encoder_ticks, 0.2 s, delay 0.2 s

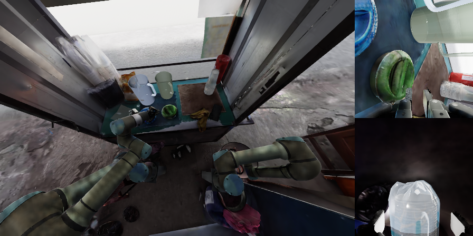R joints 15 -17 122 -168 -79 23, 252 -515 329, 8 49 -87, 99 -16 0, 87. L joints 67 -122 143 -165 -99 96, 419 232 1010, 69 -45 -57, 48 -31 82, 18. Camera 63 11 1654, 44 9 -89, 10 -99 -5
2221,1858,3433,139,1152,2304,87,2814,663,3670,165,926,3145,18

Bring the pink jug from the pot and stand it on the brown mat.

2229,1905,3417,106,1156,2311,88,2814,663,3670,165,926,3145,18
